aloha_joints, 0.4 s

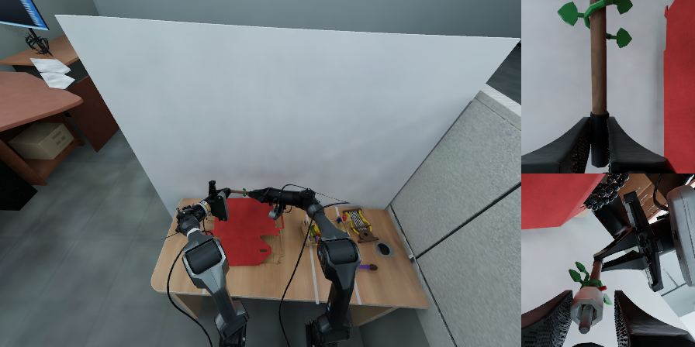R joints 11 112 -82 85 60 111, 421 131 230, 24 93 -28, -70 36 61, 35. L joints 34 105 -65 89 -61 12, 448 249 198, 85 -46 -27, -38 -16 -91, 15. Camera -120 79 924, 69 3 -72, 8 -100 3
[0.593, 1.826, -1.126, 1.561, -1.059, 0.216, 0.15, 0.199, 1.949, -1.436, 1.487, 1.048, 1.944, 0.35]

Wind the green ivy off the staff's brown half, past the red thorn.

[0.593, 1.826, -1.126, 1.561, -1.059, 0.216, 0.00, 0.198, 1.947, -1.423, 1.498, 1.039, 1.959, 0.36]
